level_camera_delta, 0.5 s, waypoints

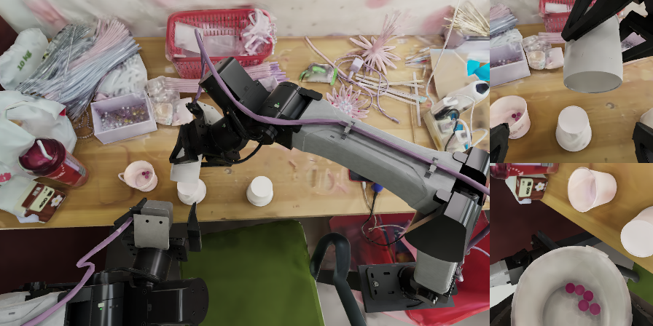R -99 505 193, -73 65 -20, 63 76 17, 56. L -130 516 102, 7 37 93, 100 1 -8, 89. Camera 707, 2 94 35, 100 -3 0

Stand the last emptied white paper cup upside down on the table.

R479518498493494504494 L497497496506501501500
